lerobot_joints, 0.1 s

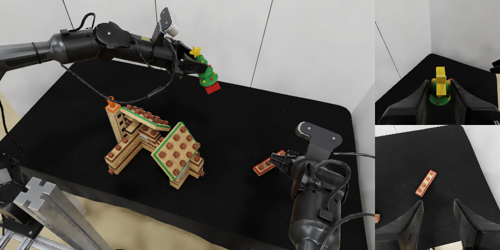R joints -7 48 -32 -2 36 2, 233 -345 225, 66 -10 -75, -16 -99 -1, 46. L joints -40 94 -82 -53 25 60, 353 -58 357, 45 -81 -38, -87 -50 3, 30. Camera -133 -193 736, 60 20 -77, 32 -95 0
{"right_j1.pos": -7.0, "right_j2.pos": 47.8, "right_j3.pos": -31.6, "right_j4.pos": -1.6, "right_j5.pos": 36.1, "right_j6.pos": 1.6, "right_grip.pos": 45, "left_j1.pos": -39.7, "left_j2.pos": 93.6, "left_j3.pos": -81.8, "left_j4.pos": -53.4, "left_j5.pos": 25.0, "left_j6.pos": 59.6, "left_grip.pos": 30}

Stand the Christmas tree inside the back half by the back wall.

{"right_j1.pos": -7.0, "right_j2.pos": 47.8, "right_j3.pos": -31.6, "right_j4.pos": -1.6, "right_j5.pos": 36.1, "right_j6.pos": 1.6, "right_grip.pos": 46, "left_j1.pos": -49.1, "left_j2.pos": 85.8, "left_j3.pos": -71.4, "left_j4.pos": -67.1, "left_j5.pos": 7.7, "left_j6.pos": 65.1, "left_grip.pos": 0}
